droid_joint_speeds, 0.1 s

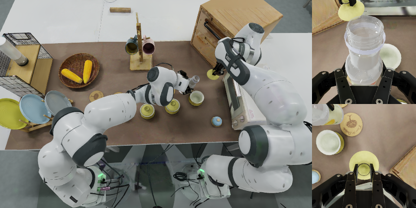R joints -23 0 15 -116 11 116 -84, 554 -399 180, 5 17 -98, 96 -29 0, 29. L joints -43 25 -14 -101 -36 164 65, 493 -251 144, 23 -64 -73, -97 -17 -17, 62. Camera 12 -26 1025, 38 -2 -92, -4 -100 0

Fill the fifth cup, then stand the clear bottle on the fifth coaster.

[0.00, 0.00, 0.00, 0.00, 0.00, 0.00, 0.00, 1.00, 0.47, 0.41, -0.71, 0.24, -0.64, 0.55, 0.39, 0.74]
